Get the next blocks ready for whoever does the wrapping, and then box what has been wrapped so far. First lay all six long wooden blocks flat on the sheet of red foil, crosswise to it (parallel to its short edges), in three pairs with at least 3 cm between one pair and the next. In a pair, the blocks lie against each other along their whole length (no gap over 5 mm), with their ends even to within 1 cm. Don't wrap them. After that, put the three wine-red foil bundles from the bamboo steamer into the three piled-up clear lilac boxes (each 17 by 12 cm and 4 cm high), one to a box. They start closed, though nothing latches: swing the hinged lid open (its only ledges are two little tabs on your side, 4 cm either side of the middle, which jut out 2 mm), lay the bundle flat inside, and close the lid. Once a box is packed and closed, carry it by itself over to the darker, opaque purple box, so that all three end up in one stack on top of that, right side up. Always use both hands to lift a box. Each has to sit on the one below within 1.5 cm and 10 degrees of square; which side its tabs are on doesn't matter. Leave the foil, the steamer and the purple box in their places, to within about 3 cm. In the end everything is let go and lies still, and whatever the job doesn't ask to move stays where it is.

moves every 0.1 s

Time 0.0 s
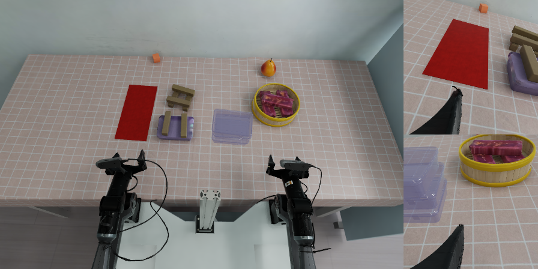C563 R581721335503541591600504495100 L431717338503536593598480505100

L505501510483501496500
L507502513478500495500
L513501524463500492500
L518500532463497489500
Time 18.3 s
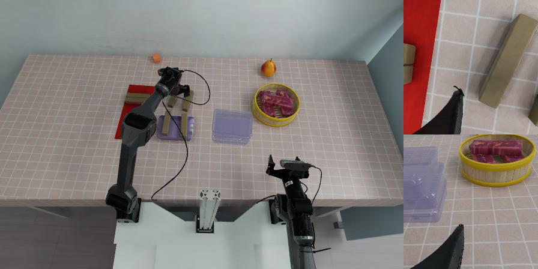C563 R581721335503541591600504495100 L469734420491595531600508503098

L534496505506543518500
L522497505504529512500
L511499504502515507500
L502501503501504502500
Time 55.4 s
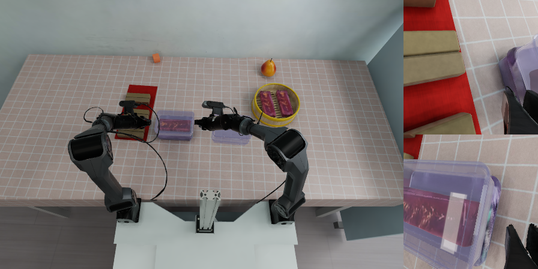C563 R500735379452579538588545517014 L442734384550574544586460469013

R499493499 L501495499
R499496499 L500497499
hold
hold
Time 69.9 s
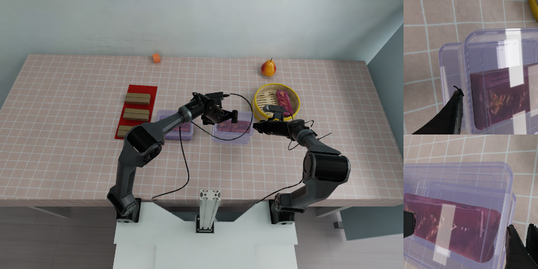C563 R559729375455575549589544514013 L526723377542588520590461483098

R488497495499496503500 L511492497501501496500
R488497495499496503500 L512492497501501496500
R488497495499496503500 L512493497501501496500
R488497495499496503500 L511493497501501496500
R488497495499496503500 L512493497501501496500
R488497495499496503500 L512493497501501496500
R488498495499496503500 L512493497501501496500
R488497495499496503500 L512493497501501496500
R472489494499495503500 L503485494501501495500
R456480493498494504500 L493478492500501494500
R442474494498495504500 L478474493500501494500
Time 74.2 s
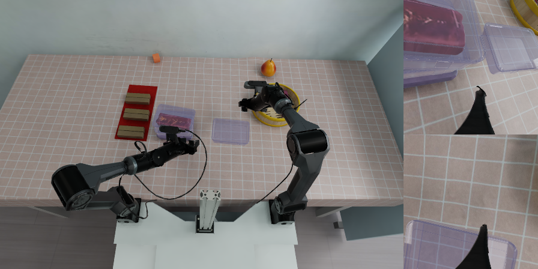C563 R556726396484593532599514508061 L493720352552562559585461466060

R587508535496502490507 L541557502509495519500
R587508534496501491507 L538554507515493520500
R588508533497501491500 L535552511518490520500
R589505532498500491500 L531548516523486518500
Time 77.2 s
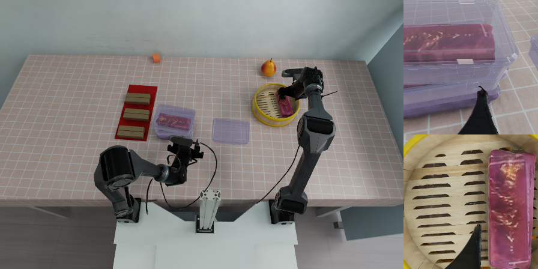C563 R600728412497597525600501507069 L489729359518548586598502478058

L507493515
L509493513
L508495511
L507496509
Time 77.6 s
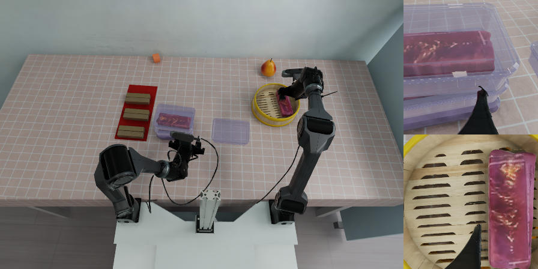C563 R600728412497597525600501507069 L490728363519548586597502478058

L506496508
L503496499501500498500
L499495490502499498500
L500501483501499499500
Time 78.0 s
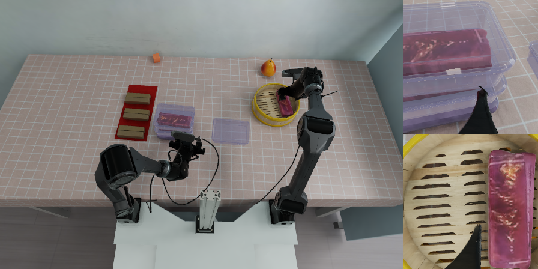C563 R600728412497597525600501507069 L491728362520548586597503476058

L501507478500499500500
L517514485
L532521492
L544526498501499498500
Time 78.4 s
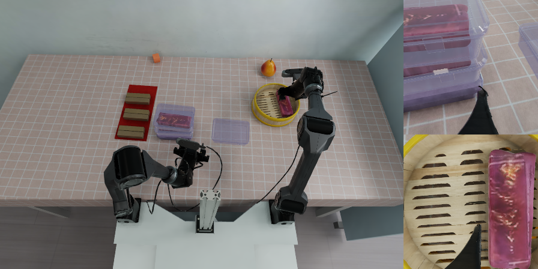C563 R600728412497597525600501507069 L495733357519549585597505476058

L548526499502499497500
L548528500502499496500
L549528500503499495500
L533517500502498495500
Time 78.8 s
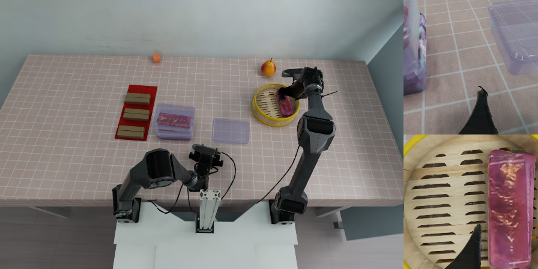C563 R600728412497597525600501507069 L510745357520549585597504475058

L517505500502498496500
L506496501502498496500
L503494501502498497500
L502495501501498497500
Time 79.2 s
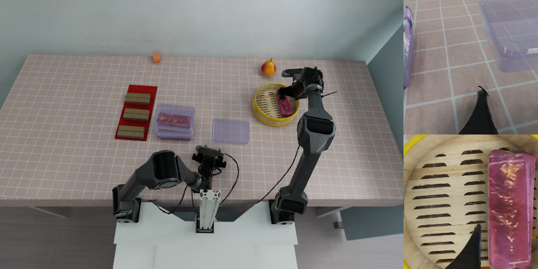C563 R600728412497597525600501507069 L514747356520548585597503475058

L503495501501499497500
L502496500
L501497500
L501498500
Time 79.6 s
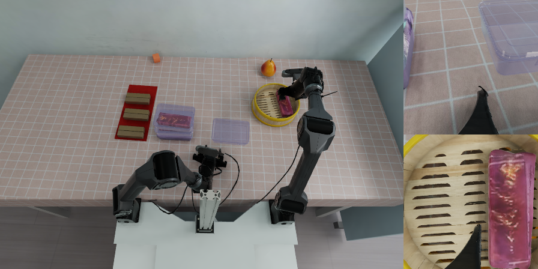C563 R600728412497597525600501507069 L514746356521547586597501476058

hold
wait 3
R496513502500499501500 L501502508
R492527504 L501505517
R493534505 L501506520
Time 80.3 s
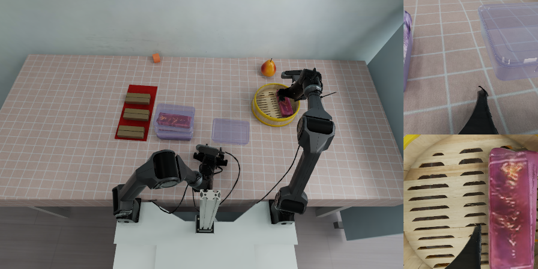C563 R600732412497597525600501507069 L515746359521546587597500477058

R494536506 L501508520
R495530505 L502507515
R495523504 L503506511499502502500
R494513503500499501472 L501497508499501501500
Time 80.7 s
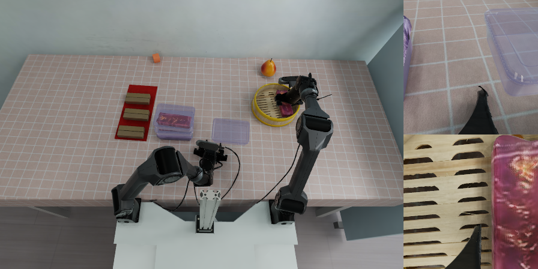C563 R600741412497597525600501506063 L515747364520546587597500478058

R494507503500499501472 L500489506
R498502503500499500484 L500483504
R501500503501499500488 L500479504
R498481503501499500488 L499476505
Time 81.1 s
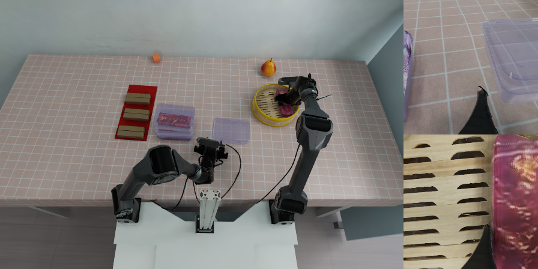C563 R600742412497597525600501506054 L515743364521546587597500477058

R495463504502499500488 L499474507
R489456495501493500490 L500469512
R487454486501488500490 L501466516
R479461472501475498490 L503463523499504500500
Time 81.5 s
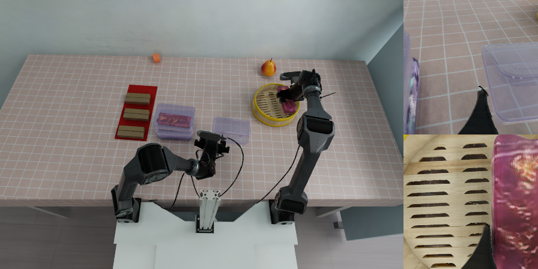C563 R599731410496597525599500513054 L516732368521546586597500477058

R472469460502464496490 L505463527499507501500
R467481449502457496490 L504468533495517503500
R464488446502453496490 L504472536492526504500
R465495447504452496490 L504483540489537508504
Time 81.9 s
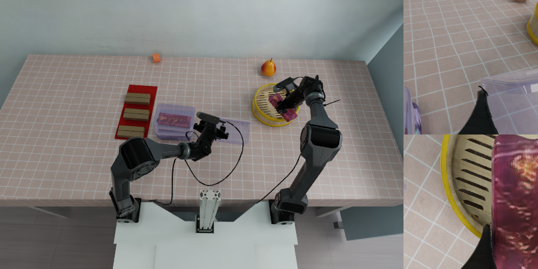C563 R590725393489597521583498556054 L517722380533552579592499462058

R465499448505452496490 L506490541489545510500
R467508450505452498490 L509498538492553511496
R468515452504452499490 L511503535495558512500
R472524456502452500490 L511514528498557511492
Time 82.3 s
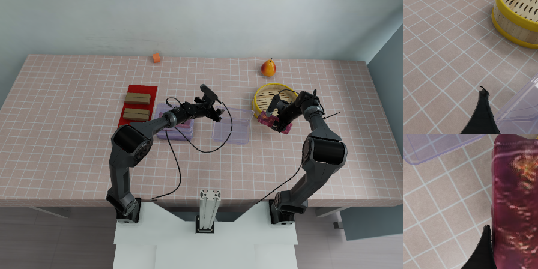C563 R581729375480597514543495590054 L520720396563562548560500420055

R475529458501453500490 L508522521498554510495
R483519474501468501490 L509527514499547509493
R490508489502483501490 L510528510499541508495
R494499500502494501490 L506521502499526506500
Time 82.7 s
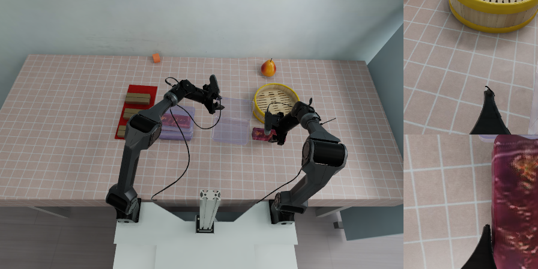C563 R577736367476597507512496599054 L524727403573567514517502401047

R495497502502498501490 L500513496498514504500
R495497501 L497505495499506502500
R495497501 L497501497499504501500
R496497501 L496501497499503501500
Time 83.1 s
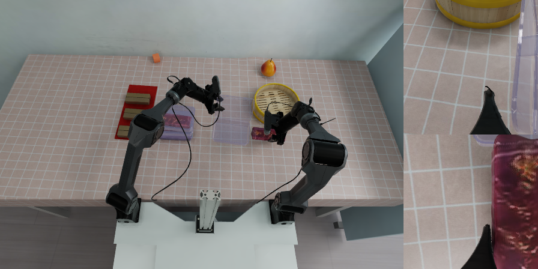C563 R576735367476597507511495599054 L525729403573568509510502400047

R498498500 L496502497
L497502497
L498502498
hold
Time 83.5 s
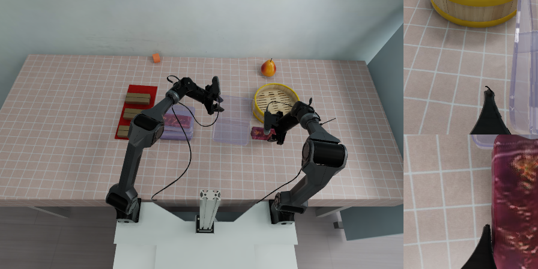C563 R576735367475597508510494599054 L525729402572569507508502400047

hold
hold
R475501506 L500501503
R450501512499500499490 L500501506
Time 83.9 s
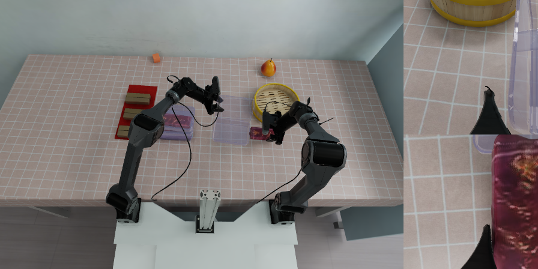C563 R572735368475597508509494599054 L525729402572569506507502400047

R431501515499502499490 L500500506
R427502517499505499490 L500499504
R433504515500506500490 L501498502
R439504514500506500490 L501497501
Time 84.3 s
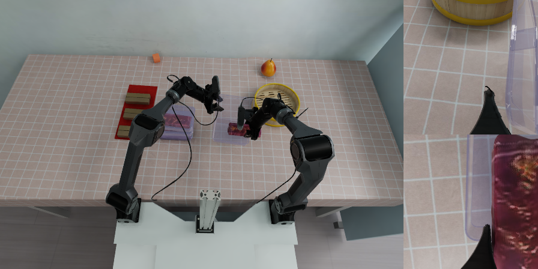C563 R548735372475597508511495599054 L524730403572569506506502400047

R452506511500505500490 L501498501
R463508510500504499490
R478517505
R488526502499502499490
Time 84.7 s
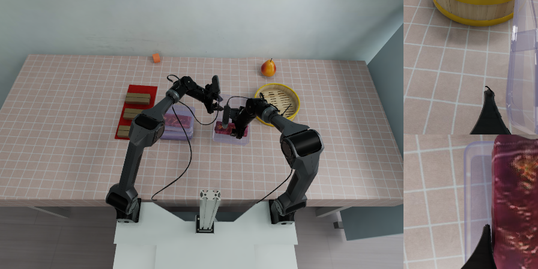C563 R536736374475596508514495599054 L524730404572569506507502400047

R496530502
R501532501
R501527500
R501523501
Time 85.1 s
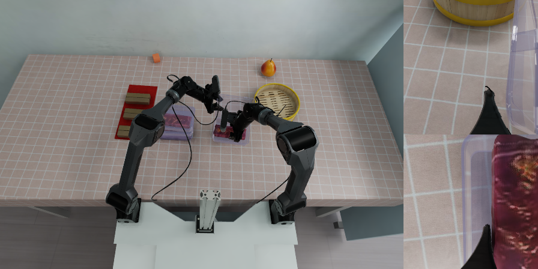C563 R535745374476597508515495599054 L525730404572569506507502400047

R500516501500500500514
R501511501500500500512
R504487503500502500507
R507467504500504501500
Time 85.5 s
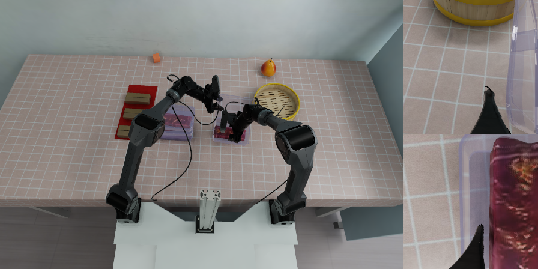C563 R535745375475596510515494599065 L525730404572569506507502400047

R518467501497514508487
R528475499494524515487
R538491496491536522480
R541499493490542525485
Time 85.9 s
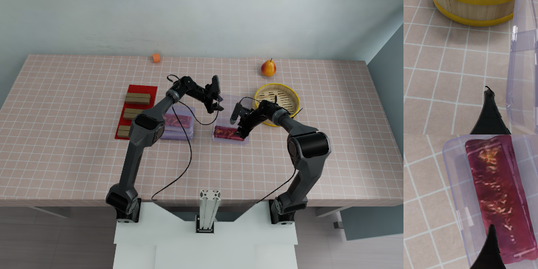C563 R543737374462592513542505591042 L525730404572569506507502400047

R543501495492546526480 L501492487501502499500
R544500499495547525487 L502485474501503499500
R542503501496548523485 L499482465500501501510
R541507502496549521491 L499481462501498503510
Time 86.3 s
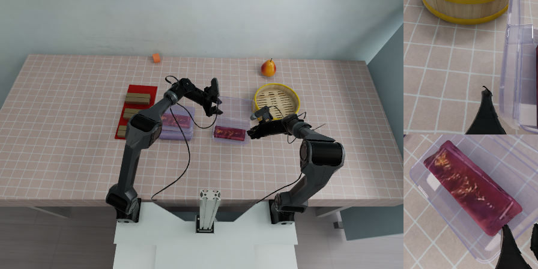C563 R556738372450580532579527556020 L523727396571570505506500400053

R531521501492548519492 L497487461499489509522
R523534500488546517500 L493494462497481514517
R513527500491530511500 L491504464494473517521
R508518500494516506500 L490511465491468518514
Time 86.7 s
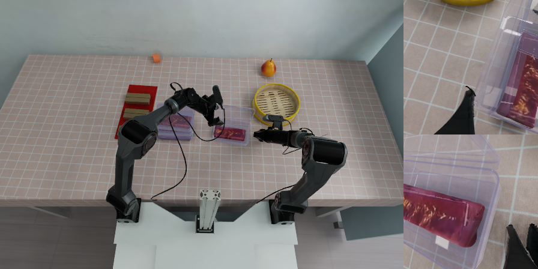C563 R563744373455576548589544514014 L521725384557581514527498404082

R503508499497505502500 L491516465489466516513
R501506498 L492519464489465515507
R501507497 L494518463492466513506
R501507497 L496516462495466511500
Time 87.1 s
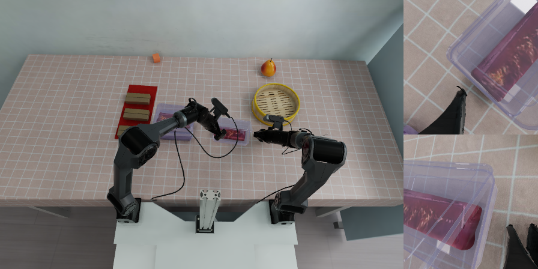C563 R563745373456576548589544512014 L518732372533592521561496421093

R501505498 L499504471496472503500
R501503498 L501493480496477496500
L504494495493480490500
L506500507490479488500
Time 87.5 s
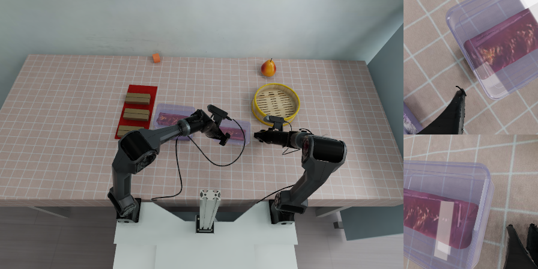C563 R563746372456576547589545511014 L518732366528593523580490441094

L510504514488479486500
L512505520488478484500
L513504525489478484505
L513502528491479483505
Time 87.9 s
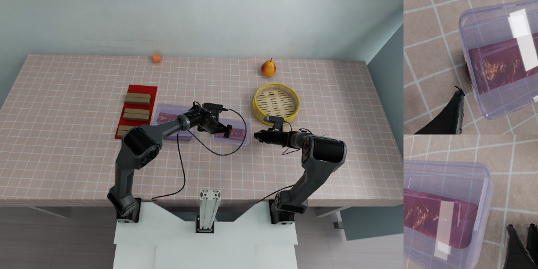C563 R563746372456576547589545511014 L521734372537591519589471465097

L509511524494484487500
L505521518496489491500
L503518511498494496500
L502511504
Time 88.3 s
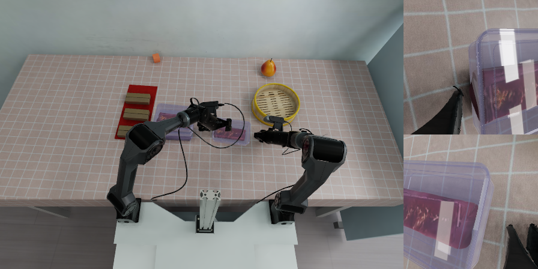C563 R563746372456576547589545511014 L522739377542589519590461479099

L501504501
hold
hold
R489500501 L509499499501501499500
R479500501500498500500 L516498496
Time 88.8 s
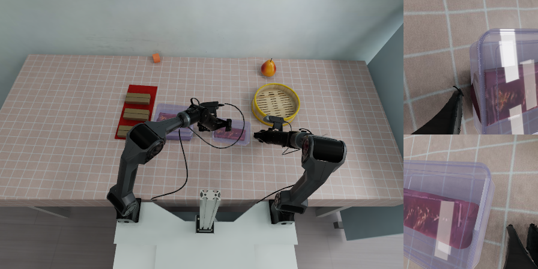C563 R562746372455576547589545511014 L523739378543588519590461479099

R473496503502497502500 L523494495502501497500
R472493505503496503500 L526491493502501496500
R477489504503496504500 L524485494503501494500
R473484501504493506500 L527478492503501492500
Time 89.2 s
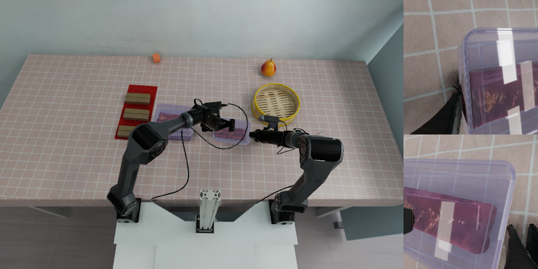C563 R558746373456576547589545511014 L526739377543588520589461479100

R474475499503493506500 L526469490503502493500
R475465497502493506500 L524460489502502494500
R474454496501493505500 L519448490502502494500
R473447496501492505500 L514440491502502493500
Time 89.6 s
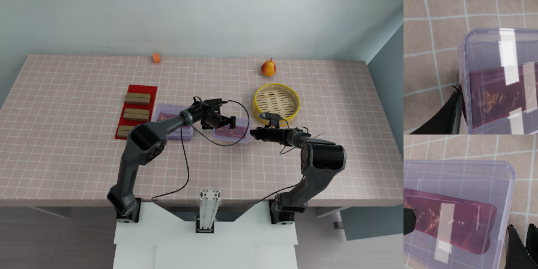C563 R558739373457577548589544510013 L526732378543588519590461480100

R469441496500493505500 L508434490502502493500
R465438495500494505500 L503432490502502493500
R458438494499494505500 L495433489502502494500
R453440493499495504500 L490436488502503494500
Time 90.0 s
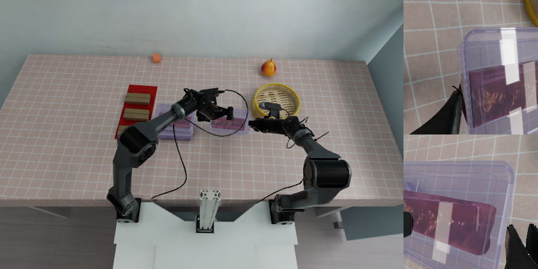C563 R554725375456576548589544511013 L522718378544588519589460480100

R445448495499495504500 L482446488501502494500
R440455498500496504500 L475454489500502495500
R433464499501496504500 L469466490500503494500
R427469500502496504500 L464474491500503494500
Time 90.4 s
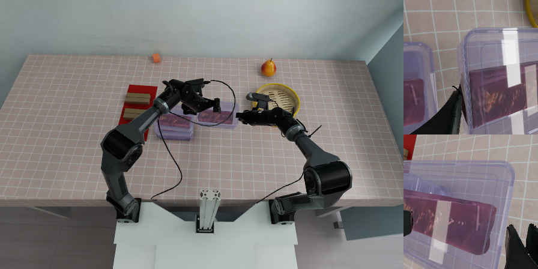C563 R537712375455577546589545513013 L505704379543588520590460482100

R422477502502496504500 L460483492501503494500
R419481504503497505500 L458488493501502494500
R418482506505497506500 L458490494501502494500
R419482506506497506500 L459491495501503494500
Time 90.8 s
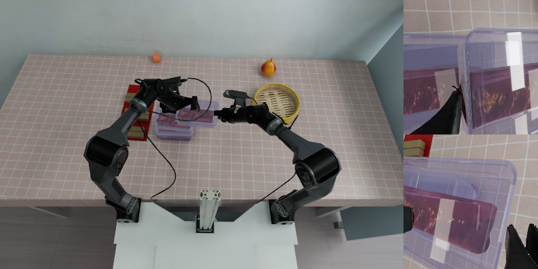C563 R516711376454578543589545514013 L484704380542588520590460485100

R424483506506497506500 L463495496501503495500
R428484505506497506500 L466498496500503496500
R439489505505498506500 L470501497500503496500
R446493504505498506500 L472503498501503497500
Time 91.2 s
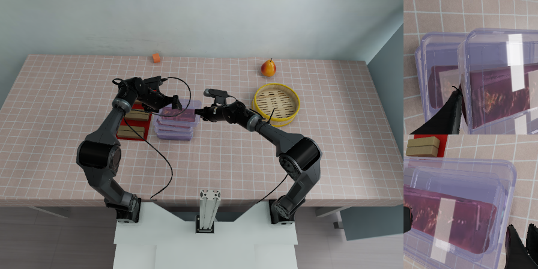C563 R501713378455578542589544514013 L469705381542588521591460486100

R461490503505498506500 L488500496501503497500
R473486503506498506500 L500497495501503497500
R481482503506498506500 L508494494500503497500
R483480504506498506500 L510494494500503497500
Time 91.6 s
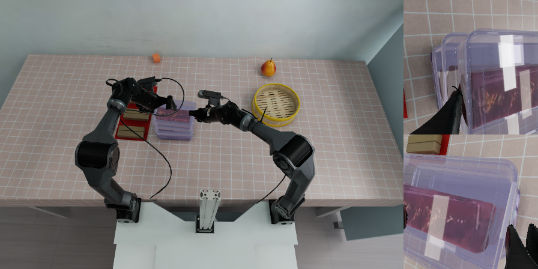C563 R496715378455579541589544513013 L463706382542588521590460485100

R483480503506498506500 L510494493500503497500
R483480503506498506500 L511494493500503497500
R485482502506498505500 L511495494500503497500
R486485501505499505500 L511497495499502497500
